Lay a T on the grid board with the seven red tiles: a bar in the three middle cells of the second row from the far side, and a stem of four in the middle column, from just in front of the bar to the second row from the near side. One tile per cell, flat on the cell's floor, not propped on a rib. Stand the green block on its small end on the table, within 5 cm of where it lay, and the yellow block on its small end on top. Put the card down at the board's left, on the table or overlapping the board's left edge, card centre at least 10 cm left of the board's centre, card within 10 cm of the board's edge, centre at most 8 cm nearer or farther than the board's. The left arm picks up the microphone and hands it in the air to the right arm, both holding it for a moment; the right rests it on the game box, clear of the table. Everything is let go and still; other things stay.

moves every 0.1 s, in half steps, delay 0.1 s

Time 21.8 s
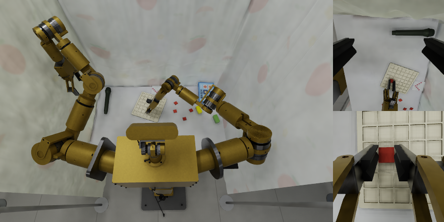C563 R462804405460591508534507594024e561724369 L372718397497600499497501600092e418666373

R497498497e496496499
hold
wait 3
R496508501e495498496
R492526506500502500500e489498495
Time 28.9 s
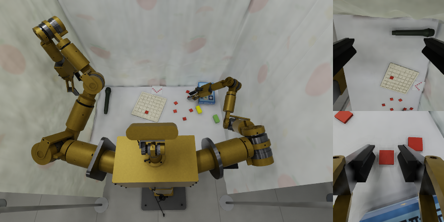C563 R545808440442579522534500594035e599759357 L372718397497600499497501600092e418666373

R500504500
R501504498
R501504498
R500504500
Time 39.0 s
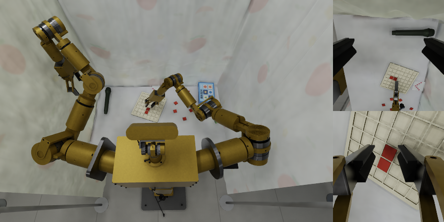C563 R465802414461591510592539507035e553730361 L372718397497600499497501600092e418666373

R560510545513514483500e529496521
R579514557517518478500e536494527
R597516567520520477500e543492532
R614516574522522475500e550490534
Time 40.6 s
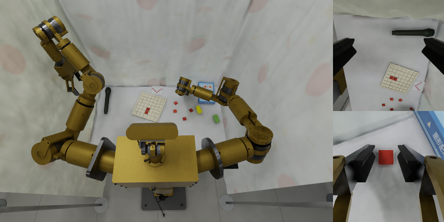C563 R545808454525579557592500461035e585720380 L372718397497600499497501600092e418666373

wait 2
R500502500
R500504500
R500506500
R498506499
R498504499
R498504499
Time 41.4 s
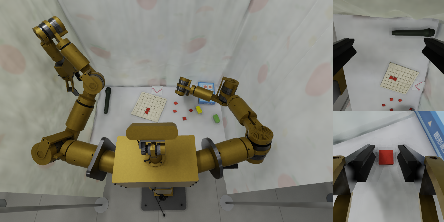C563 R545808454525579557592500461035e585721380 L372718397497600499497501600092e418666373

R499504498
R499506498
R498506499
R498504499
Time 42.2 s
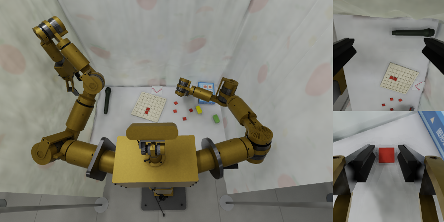C563 R545810454525579557592500461035e584721379 L372718397497600499497501600092e418666373

R500504500
R501504498
R501504498
R500504500
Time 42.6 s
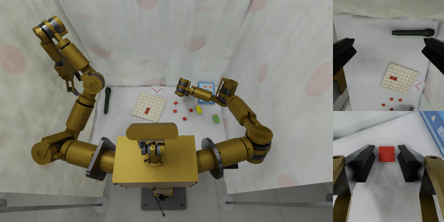C563 R544811454525579557592500461035e584722379 L372718397497600499497501600092e418666373

R500504500
R500500500
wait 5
R500500500500500500485
R500500500500500500485
R500500500500500500490
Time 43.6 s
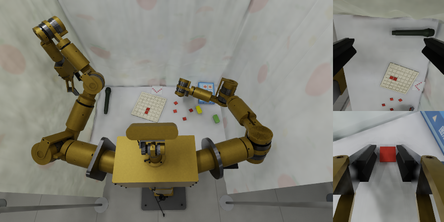C563 R544811454524578557592500461027e584722379 L372718397497600499497501600092e418666373

hold
hold
hold
R500490500500500500506
R500480500
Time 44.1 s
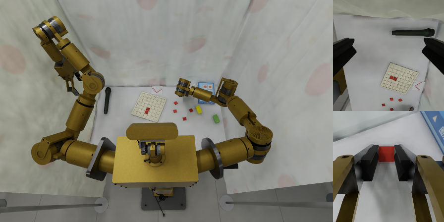C563 R544811454524578557592500460024e584721379 L372718397497600499497501600092e418666373

R489464497
R476452491
R480468496492470479500
R491488502484438457500
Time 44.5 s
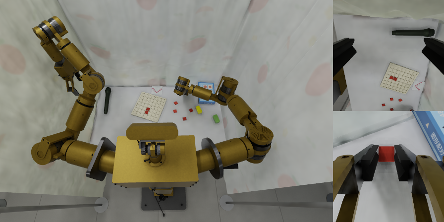C563 R542804453525579557594495465024e583718380 L372718397497600499497501600092e418666373

R499496504481434452500
R501496504481436452500
R499496502482436455500
R499496502480434454500
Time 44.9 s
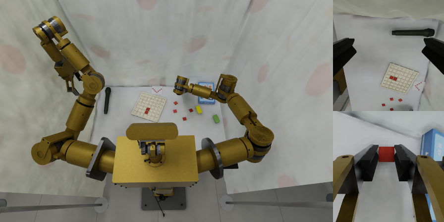C563 R542804452524579557589459518024e582714381 L372718397497600499497501600092e418666373

R501496502491466474500
R501496504
hold
hold
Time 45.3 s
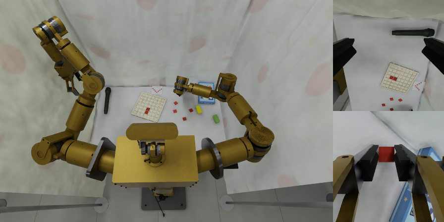C563 R541803453524578557576448539024e582712382 L372718397497600499497501600092e418666373

hold
R494498498498498499500e500500500
R476498495497494503500e494504498
R450500491494492507500e487508494
R429500485492488506500e474514490
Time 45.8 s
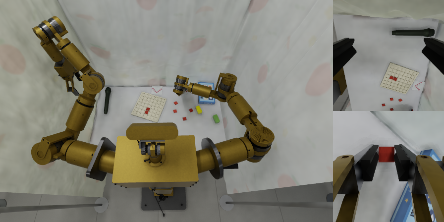C563 R538803452522579557575449542024e581712381 L372718397497600499497501600092e418666373

R410498479489484509500e469518486
R397496473486482512500e465520483
R392494470485480514500e462520480
R387494466485478514500e456522479
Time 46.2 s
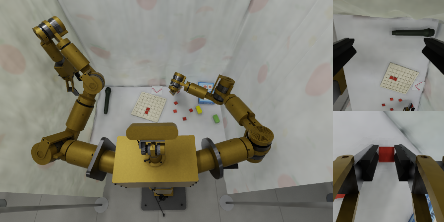C563 R519801448508585552571459556024e574716379 L372718397497600499497501600092e418666373

R388494462485478514500e451520475
R392496457483478516500e452520473
R398496457481478515500e452518471
R403500454480478517500e452516471
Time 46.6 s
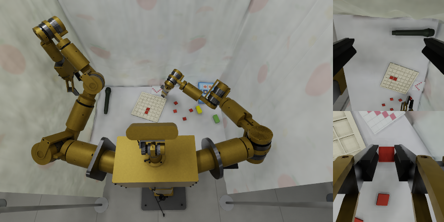C563 R496800442491590542563472573024e565720374 L372718397497600499497501600092e418666373

R412504451482478518500e459516471
R423508450483478516500e462514472
R432510448481480515500e460508473
R438512448481482513500e464506475
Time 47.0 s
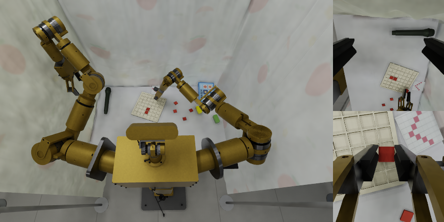C563 R478800433475593527550489586024e557723368 L372718397497600499497501600092e418666373

R446514450485484514500e470506476
R452514450485484514500e479510481
R463516456488486511500e480504484
R469512464491490510500e483502487
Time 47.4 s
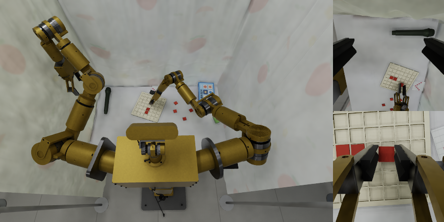C563 R468803423463592513539502592024e551724363 L372718397497600499497501600092e418666373

R479510473492492506500e488500490
R486504483495496503500e491496495
R493500494e497500497
hold
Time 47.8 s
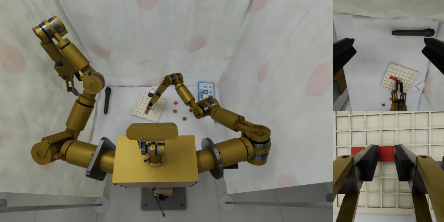C563 R464805418459591508534507594024e548724362 L372718397497600499497501600092e418666373

hold
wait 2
R499508502e500502500
R499520504e500500500
R499522502501500498500e500500500
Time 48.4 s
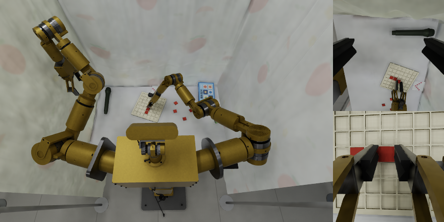C563 R464806419459591508534507594024e548724362 L372718397497600499497501600092e418666373

R498510499e502500501
hold
Re502508499
Re503510497
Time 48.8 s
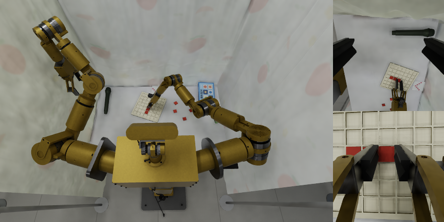C563 R464808419460591508534507594024e548723362 L372718397497600499497501600092e418666373

Re504510499
Re504508499
Re504510499
Re503510497
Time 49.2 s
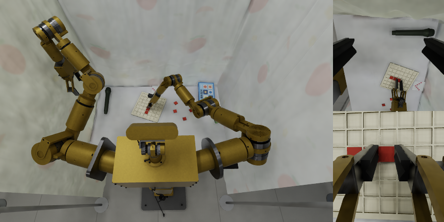C563 R464808419460591508534507594024e548723362 L372718397497600499497501600092e418666373

R502502501e504508499
R501502502e508506502
R503502505
R503502503e509504505
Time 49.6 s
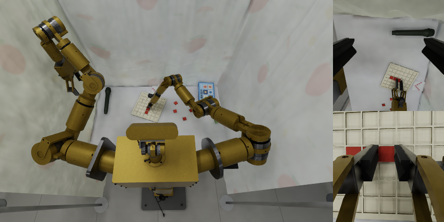C563 R464808419460591508534507594024e548722362 L372718397497600499497501600092e418666373

R503502503e511504505
R505502506
hold
hold
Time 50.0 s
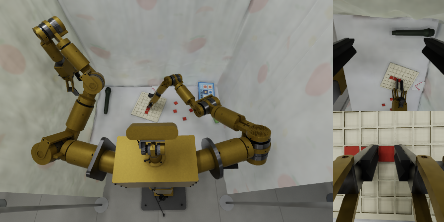C563 R464808420460591508534507594024e549722363 L372718397497600499497501600092e418666373

hold
hold
R498502499e502506499
R498502501e502500501
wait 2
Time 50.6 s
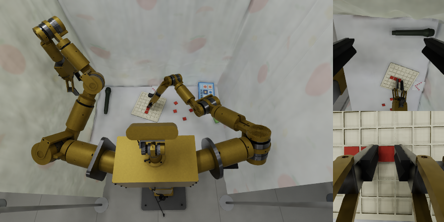C563 R464808420460591508534507594024e549721363 L372718397497600499497501600092e418666373

hold
hold
hold
R498500499500500500514
R500500500500500500512
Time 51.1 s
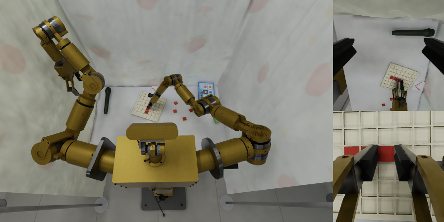C563 R464809420460591508534507594026e549721364 L372718397497600499497501600092e418666373

R500500500500500500508e501510496
hold
R497500497
hold
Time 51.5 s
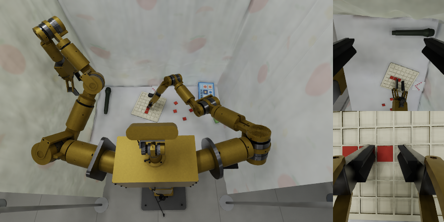C563 R464809420460591508534506594035e548721363 L372718397497600499497501600092e418666373

R502486501
R500472500
R499482502
R499496502e507504504
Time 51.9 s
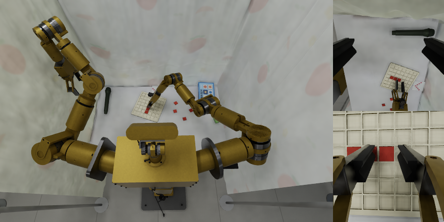C563 R464806420460591508534507594035e548721363 L372718397497600499497501600092e418666373

hold
R503500503
hold
hold
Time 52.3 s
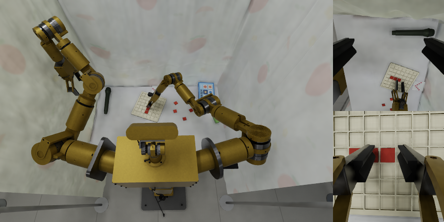C563 R464805420460591508534507594035e549720364 L372718397497600499497501600092e418666373

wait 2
R500492500
R500484500
R504482499
R509480498
R506490500520458498500
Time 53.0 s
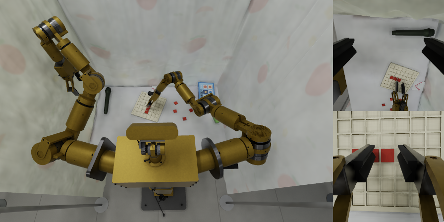C563 R464802420460591508534506594035e549721364 L372718397497600499497501600092e418666373

R502500501538416493500e523500515
R503502503523452494500e517494513
R508500509505494497500
hold
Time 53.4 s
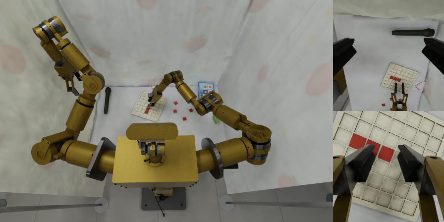C563 R465801419460591508497490599035e552722365 L372718397497600499497501600092e418666373

hold
hold
R504502495497498503500e506510500
R515508479489496509500e518530501
R534514464479494515500e534552500
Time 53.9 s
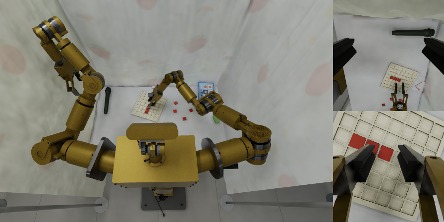C563 R465801418458590506497492600035e553724365 L372718397497600499497501600092e418666373

R559520457473492519500e549572496
R586520457474494525500e567592487
R618520462479494529500e581606474
R648524465485494529500e592604465
